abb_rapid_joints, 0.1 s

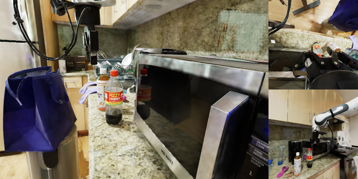R joints -2 3 -1 -105 1 112 17, 595 -27 257, 6 1 -100, 33 94 2, 63. Camera 325 -487 307, 70 66 -27, 69 -72 4
MoveAbsJ [-2.3,2.6,-0.7,-104.7,1.0,111.6,17.2], vmax, fine, tool0;
g_MoveTo 63.3;

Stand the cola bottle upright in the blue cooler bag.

MoveAbsJ [-3.0,17.1,-1.0,-85.5,0.6,103.9,21.0], vmax, fine, tool0;
g_MoveTo 63.0;
